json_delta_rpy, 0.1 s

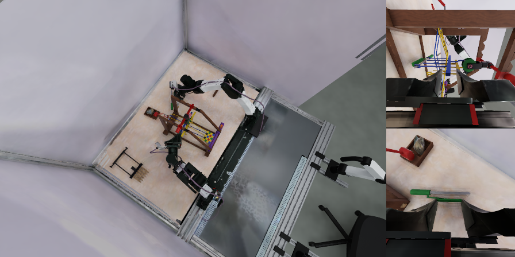R 572 -154 39, 67 51 -54, 60 -80 -2, 63. L 361 96 144, 55 -83 -2, 0 -2 100, 37. Camera 128 300 1298, 15 -24 -96, -84 -54 1

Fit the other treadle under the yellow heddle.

{"right": {"grip": 0.60}}
